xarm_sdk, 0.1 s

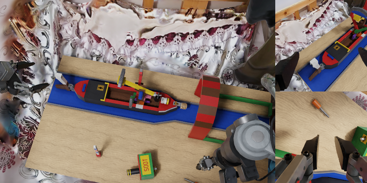R 305 -139 256, -1 28 -96, -33 90 27, 27. L 560 375 376, 51 -70 -51, -79 -61 6, 90. Camera 106 59 1290, 40 1 -92, 3 -100 0
right.set_servo_cartesian([305.3, -138.6, 256.5, 164.4, 4.7, -161.2])
right.set_gripper_position(228)
left.set_servo_cartesian([559.7, 374.6, 376.1, 173.4, -59.4, -46.5])
left.set_gripper_position(759)

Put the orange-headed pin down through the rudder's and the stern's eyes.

right.set_servo_cartesian([293.1, -138.6, 240.0, 168.2, 3.3, -151.3])
right.set_gripper_position(223)
left.set_servo_cartesian([559.6, 374.6, 376.1, 173.3, -59.3, -46.4])
left.set_gripper_position(761)
